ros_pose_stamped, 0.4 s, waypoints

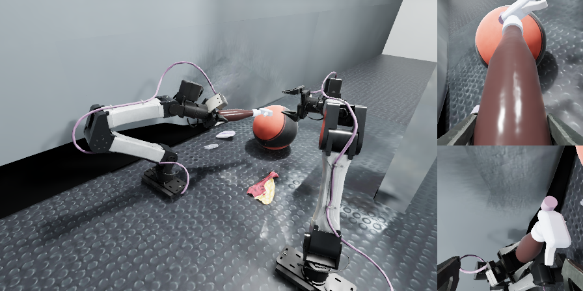R 437 41 301, -11 99 -12, -5 -12 -99, 78. L 261 222 248, 86 -32 -39, -48 -78 -40, 51. Camera -457 -352 691, 65 54 -54, 64 -77 0
right_pose: {position: {x: 0.4369, y: 0.0411, z: 0.3014}, orientation: {x: -0.747, y: -0.018, z: 0.055, w: 0.662}}
right_gripper: {position: 0.0783}
left_pose: {position: {x: 0.2613, y: 0.2217, z: 0.2483}, orientation: {x: -0.767, y: 0.331, z: -0.549, w: 0.025}}
left_gripper: {position: 0.0510}

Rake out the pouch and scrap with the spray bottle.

right_pose: {position: {x: 0.4368, y: 0.0411, z: 0.3023}, orientation: {x: -0.743, y: -0.019, z: 0.059, w: 0.667}}
right_gripper: {position: 0.0774}
left_pose: {position: {x: 0.2680, y: 0.2133, z: 0.2942}, orientation: {x: -0.717, y: 0.329, z: -0.614, w: 0.019}}
left_gripper: {position: 0.0104}
